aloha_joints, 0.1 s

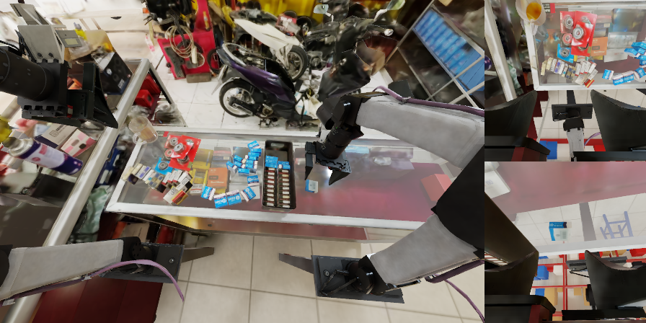R joints 13 109 80 -70 -3 23, 268 -224 62, -17 3 -99, -18 -98 0, 75. L joints 11 85 109 -87 6 10, 274 353 300, 47 -2 -88, -1 -100 1, 87. Camera 53 5 550, 47 5 -88, 6 -100 -2
[0.192, 1.486, 1.910, -1.517, 0.106, 0.177, 1.00, 0.223, 1.904, 1.402, -1.222, -0.061, 0.399, 0.87]

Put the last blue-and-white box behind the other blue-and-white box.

[0.192, 1.486, 1.910, -1.517, 0.106, 0.177, 1.00, 0.225, 1.946, 1.337, -1.140, -0.063, 0.390, 0.87]
